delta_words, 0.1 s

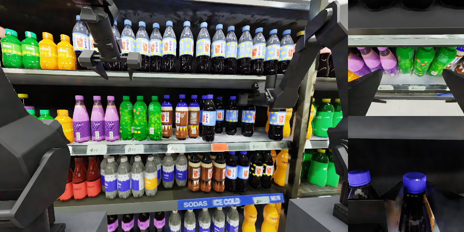R 429 -22 680, 10 -6 99, 100 0 -10, 26. L -212 -93 470, -7 64 77, 100 0 9, 86. Camera 194, 0 11 99, 100 -1 0

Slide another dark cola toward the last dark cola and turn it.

R up 4 tipaway 1 close 10 L right 0
